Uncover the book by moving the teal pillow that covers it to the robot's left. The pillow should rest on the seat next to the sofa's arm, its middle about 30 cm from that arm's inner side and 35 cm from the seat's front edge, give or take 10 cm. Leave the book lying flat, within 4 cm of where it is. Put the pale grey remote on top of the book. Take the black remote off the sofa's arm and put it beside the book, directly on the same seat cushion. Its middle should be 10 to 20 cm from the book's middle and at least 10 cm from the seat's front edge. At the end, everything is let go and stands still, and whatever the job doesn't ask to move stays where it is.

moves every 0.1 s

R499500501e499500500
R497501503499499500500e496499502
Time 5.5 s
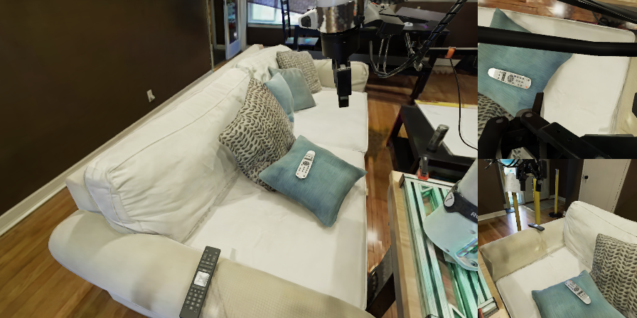C537 R564565395529595509482515403086e649470338

R494503506497497501500e491498504
R490505511495496501500e485497506
R486507518493494502500e478496510
R482510524491493502500e471496514
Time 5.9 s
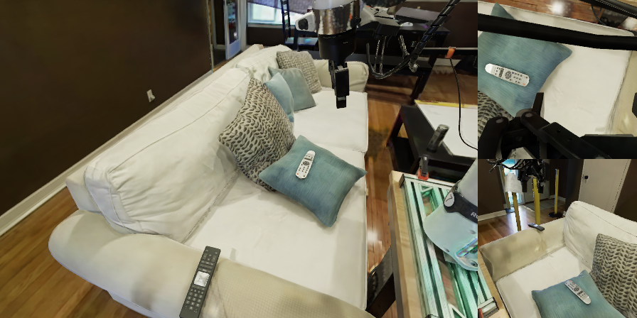C537 R563567397528596508486512402086e647470339

R478512529490491503500e465495518
R475515535489490504500e460496522
R474518540488489505500e456498526
R474521546488488505500e453500530
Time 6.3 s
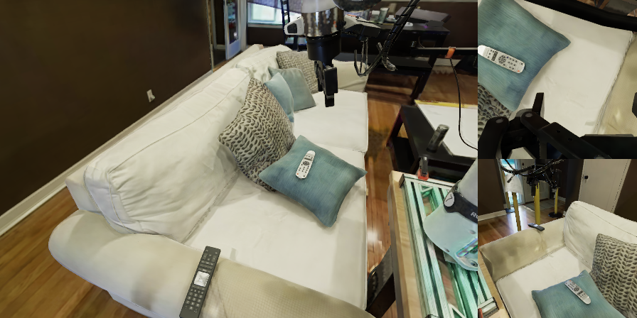C537 R558571405524597502494503400086e639469343

R474525552488488506500e451502535
R475529558488487507500e450505540
R478533564489486508500e449509544
R482537570490486508500e450513548
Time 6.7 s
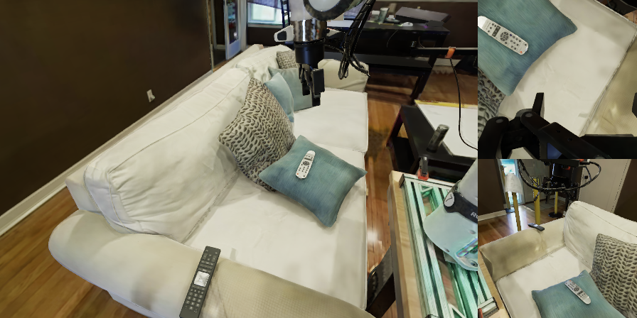C537 R553580422517598493509492401086e626470354

R486541575491485509500e452518552
R491545579493485509500e454522555
R497549583494485509500e458527558
R504553584495484509500e462531560
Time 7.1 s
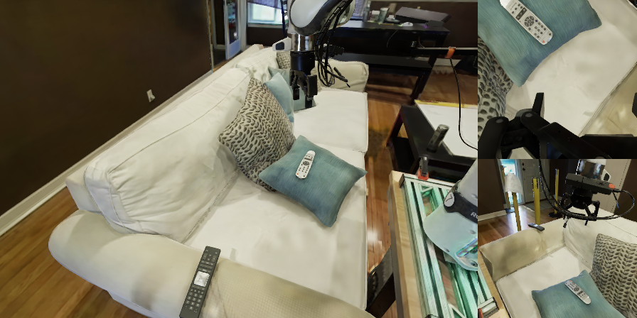C537 R553594444510599489524486404086e614475368

R510557585497484509500e466536561
R517560585498484509500e471539561
R524562584500484509500e477543560
R531563582501484508500e482546559
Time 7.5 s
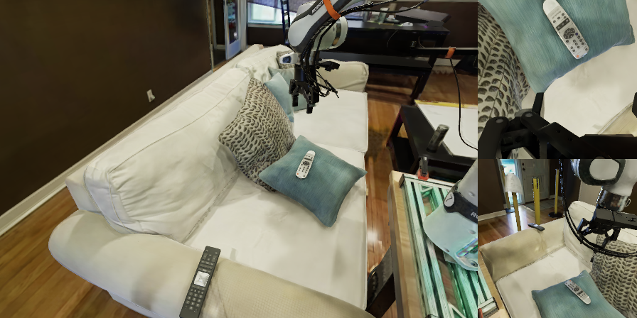C537 R561611467504599488540488409086e607485384

R537564579502484507500e487548557
R542564575503485506500e492550555
R546564570504485505500e496552552
R549564564504485504500e499552548
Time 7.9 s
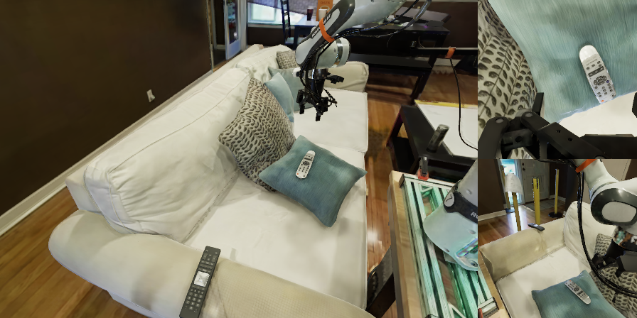C537 R576630487501600491553492416086e605498399

R551562558504485503500e503552544
R551560552505486503500e505551540
R550556546505487502500e507549535
R548552540505488502500e509547531
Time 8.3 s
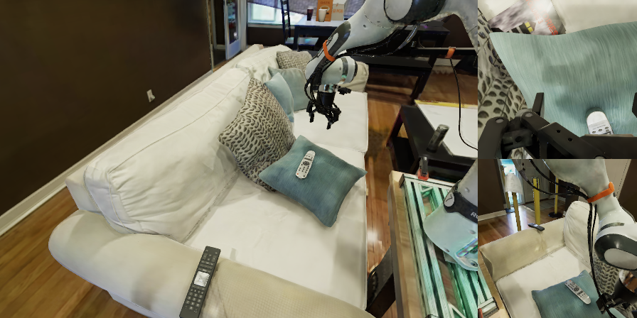C537 R594648500500600495564496423086e607511410

R545547534504488501500e509543526
R540541530504489501500e509540522
R535536525503491500500e509535518
R528529521503492500500e508530515
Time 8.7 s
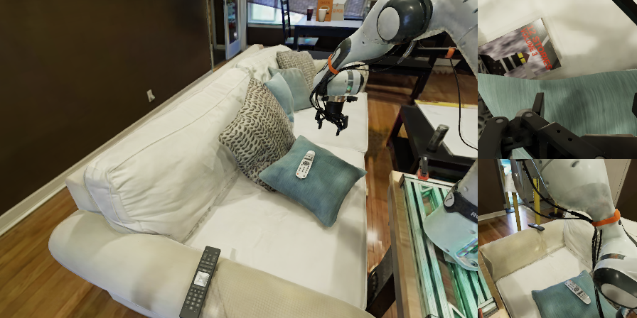C537 R607659506501600497570497429086e610520416

R520523517503494501500e506524511
R512515514502495501500e504517508
R505508511502497501500e502512505
R501504509
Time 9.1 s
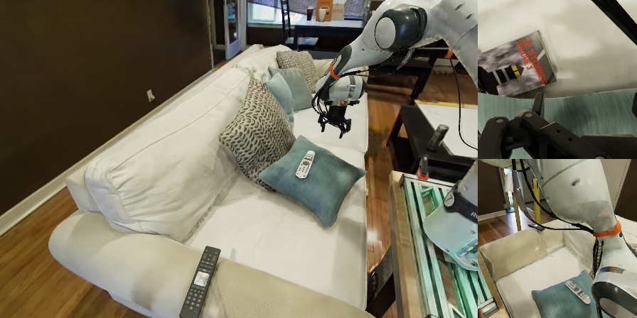C537 R612664509502600499574498432086e611525418

R499502508
R499501506
R499502506
R500502505
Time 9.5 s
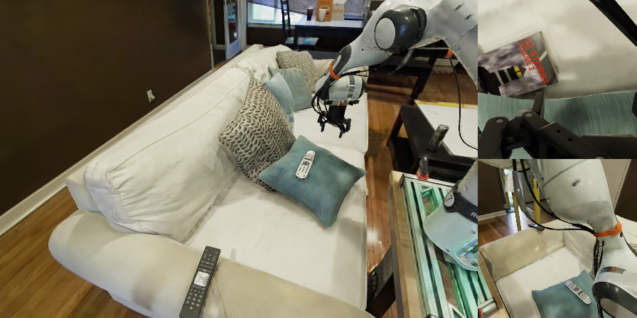C537 R612664510501600499574499433086e611525418

R500502504
R501502503
R501501502
hold
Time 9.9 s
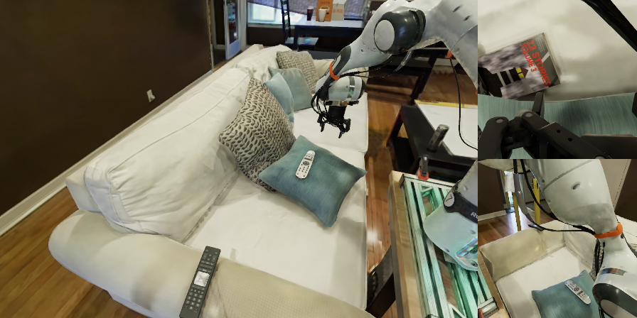C537 R612665511501600500574499433086e611526419

hold
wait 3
R500506498
R501512497
R502524495
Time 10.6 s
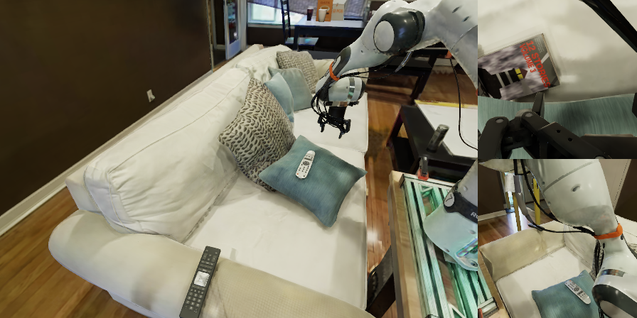C537 R613666510501600500574499433086e611527419

R503533495
R503541494
R503545494
R503546494
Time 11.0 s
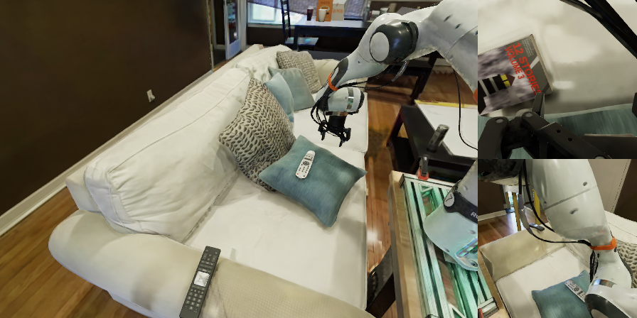C537 R615677507502600499574498433086e612534421

R503546495
R501542495
R499539494
R493529492e508519504
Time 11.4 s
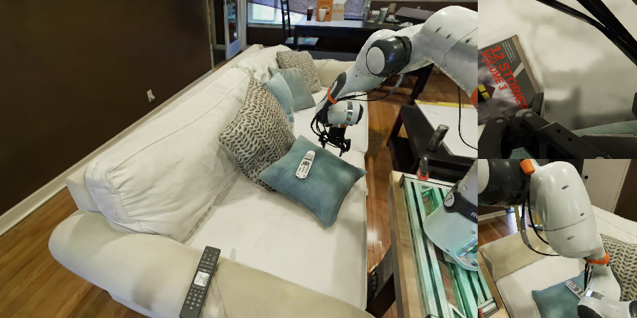C537 R617690504502600499574498433086e613542422

R487521489e506510502
R483511487
R482504484
R482499480
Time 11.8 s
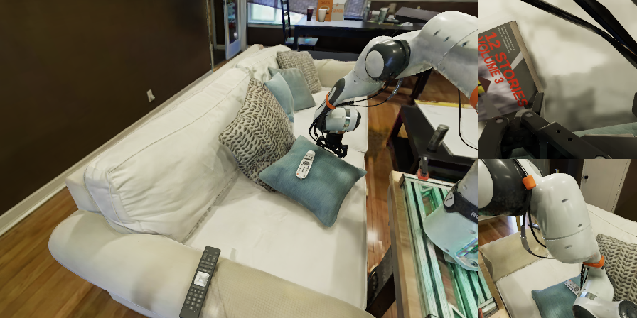C537 R613695502500600501575500433086e613545423

R483497475
R481496465
R478495456498502499500
R476494450497502500500
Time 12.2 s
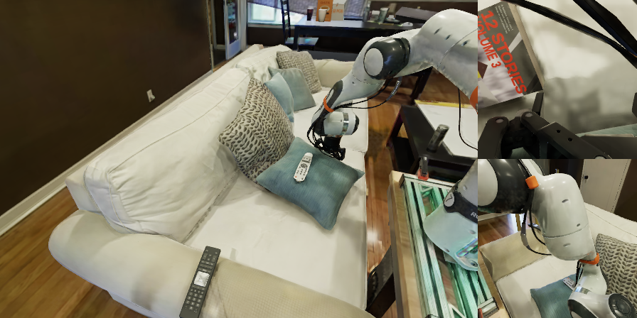C537 R610696498500600502575501434086e611544422

R474492447497503500500
R474491447498503500500
R474490447498503500500
R474489447498503500500
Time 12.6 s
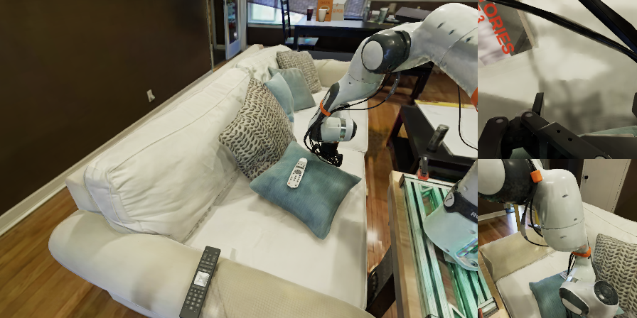C537 R602698486500600502574501433086e607540420

R474489448498504499500
R474489449498504499500
R474488450498503499500
R473489450498503500500
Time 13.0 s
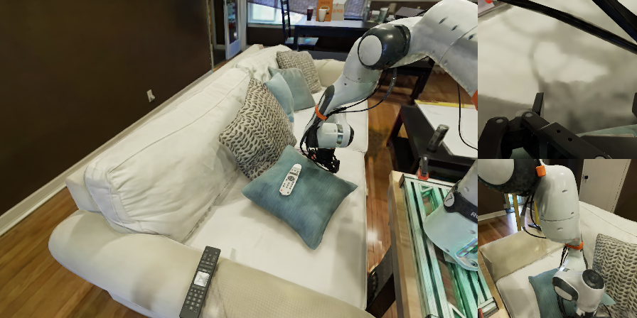C537 R595698475500600501573501431086e602537418

R473489451498503500500
R473489452498503500500
R473489452
R473489454
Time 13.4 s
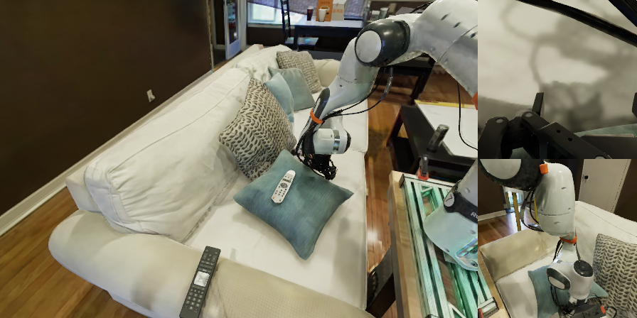C537 R588698465500600501572500430086e598534415

R474489456
R478488462
R481488467
R490486478499502500490
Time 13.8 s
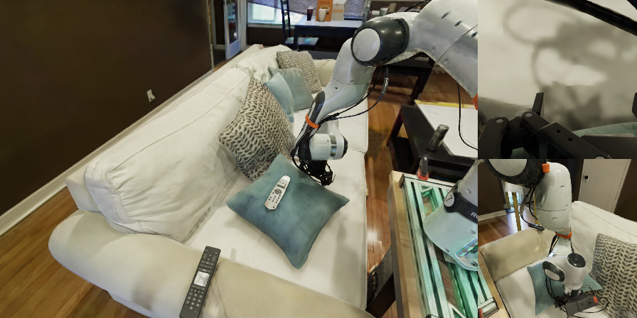C537 R582698457500600501572500430084e594533413

R497485486499502500490
R500468491499502500492
R501453492
R503434494
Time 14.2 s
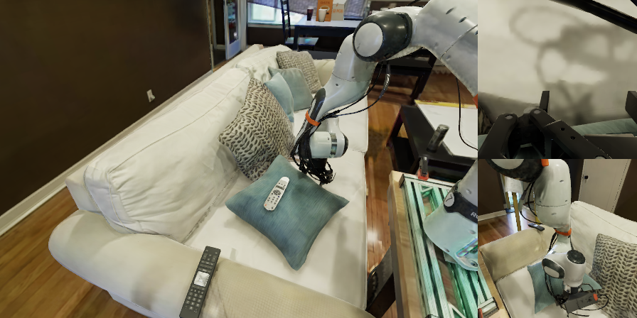C537 R582695457500600501572501430075e594530412

R505420493
R507418490497501499500
R507420487497501499500
R506442483497501499500
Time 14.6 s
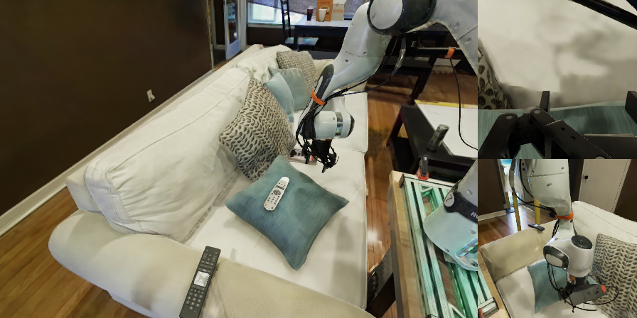C537 R583674462499600503571503430075e596514406

R504463480496501499500
R504480479496501499500
R504490481497501498500
R503493484497501498500
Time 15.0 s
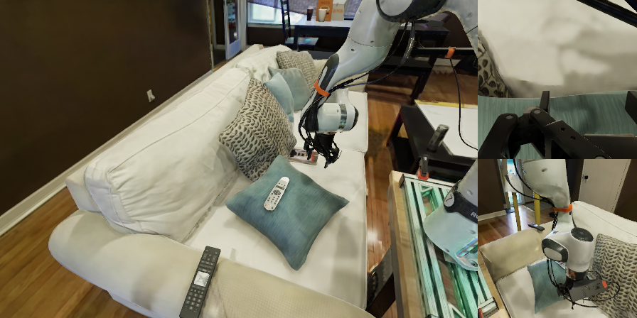C537 R584669460499600502571502430075e597508402

R502493486498501498500
R500492489
R500492493
R500493497
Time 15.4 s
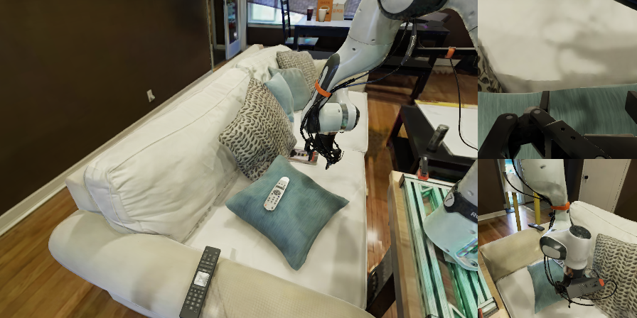C537 R584668456501600500571500429075e596506401

R501496499
hold
R500502501
R500503501
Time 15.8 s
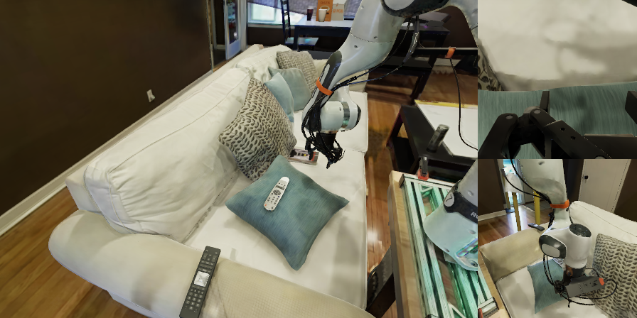C537 R584666456501600500571499429075e596505400

R499503501
R499503501
R499503501
R499503501
R499503501
R499503502
R499503502
R499503502
R499502502
R498501503
R498501503
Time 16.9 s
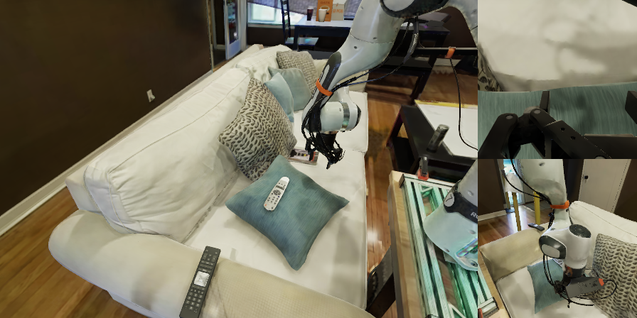C537 R584667456501600500571499429075e596505400

R498501502
R499501501
hold
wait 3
R484494494500498501500e499495495
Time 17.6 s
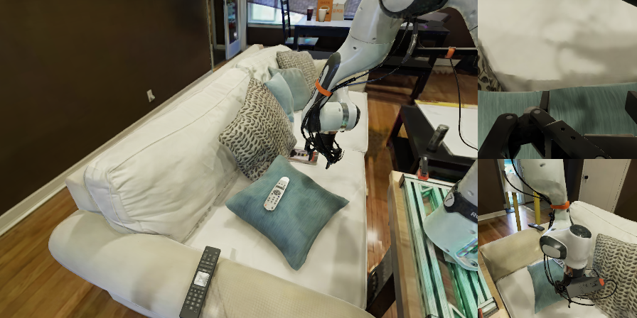C537 R584667456501600500571499430075e596505400

R446482475499493503500e492485481
R401466446499487504500e485473463
R414467450499489504500e486473464
R402455427499486504500e486465451
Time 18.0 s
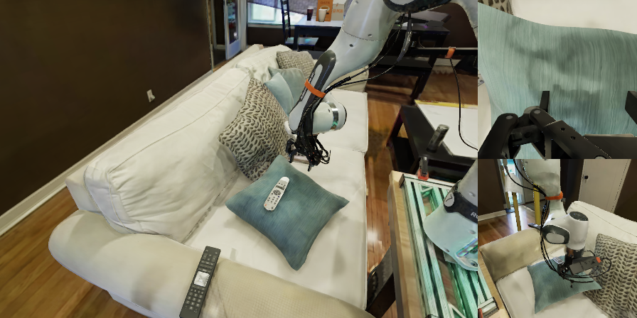C537 R558662446496600500578503438075e592502394

R414451416499485502500e492462447
R434455422499487501500e498464453
R466466445499492500500e503472466
R495478471499497499500
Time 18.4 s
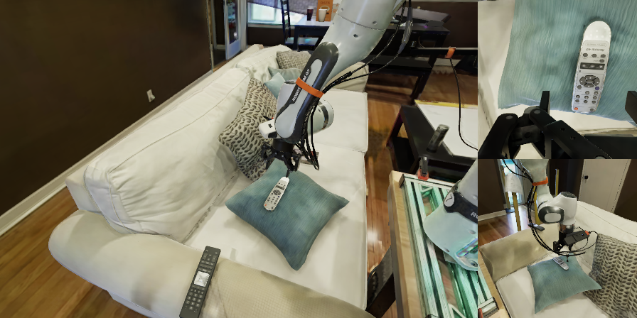C537 R534652426493600500586506449075e588496383

R513488490
R516493497
R514494498
R512493497
